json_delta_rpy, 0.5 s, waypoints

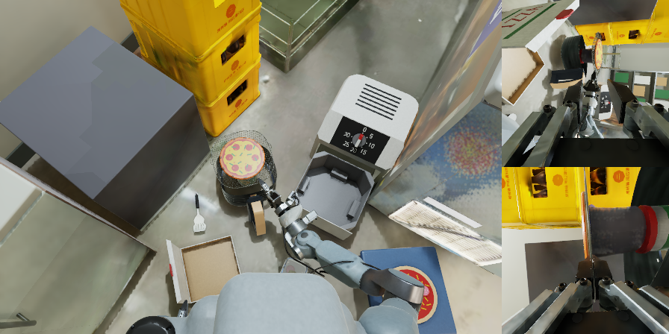R 513 17 217, 80 60 0, 0 0 -100, 2. L 69 235 341, 94 -15 -31, 30 -7 95, 30. Camera 74 31 1449, 37 2 -93, 2 -100 -1

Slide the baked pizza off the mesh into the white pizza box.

{"right": {"position": {"x": 0.0, "y": 0.0, "z": 24.0}, "rotation": {"roll": 0.0, "pitch": 0.1, "yaw": 0.3}, "grip": 0.00}, "left": {"position": {"x": 0.5, "y": 0.7, "z": -0.7}, "rotation": {"roll": 0.1, "pitch": 0.0, "yaw": 0.0}}}
